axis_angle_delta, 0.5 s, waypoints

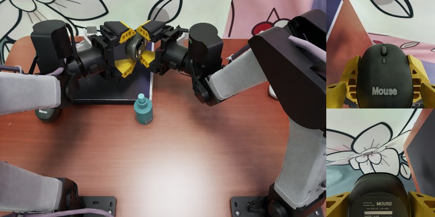R 395 78 139, 54 84 -8, -26 8 -96, 57. L 364 103 149, 59 -77 -24, 26 -9 96, 77. Camera -29 18 581, 46 1 -89, 0 -100 -1

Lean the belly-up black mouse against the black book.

right gripper: 5.2
left position: 0.2 -0.8 -0.1; rotation: 0.29 0.30 0.91 0.7; gripper: 7.1
